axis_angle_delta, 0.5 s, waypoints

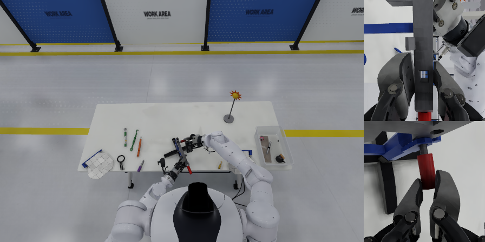R 538 41 138, 27 79 -55, 75 18 63, 16. L 390 48 158, 82 -57 -6, 3 -7 100, 22. Camera -94 26 1335, 55 3 -84, 2 -100 -3

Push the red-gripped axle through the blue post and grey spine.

right position: 0.1 0.2 -0.5; rotation: -0.64 -0.19 -0.74 0.8; gripper: 0.0
left position: -0.2 -0.3 -0.1; rotation: -0.27 -0.14 -0.95 0.7; gripper: 0.0
